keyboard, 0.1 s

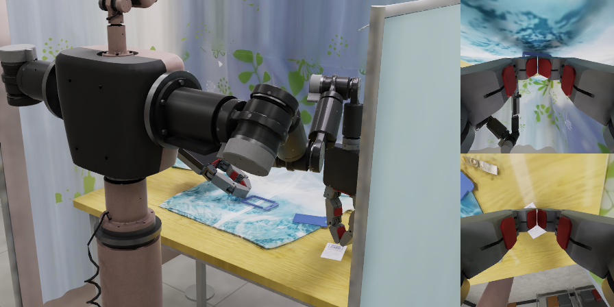R 304 730 1376, -2 100 -8, 57 -5 -82, 10. L 59 725 1703, 76 50 -41, 47 0 88, 3. Camera 752, 0 33 95, 100 0 0

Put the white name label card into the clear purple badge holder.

R> f1 w1 x1 L> x1
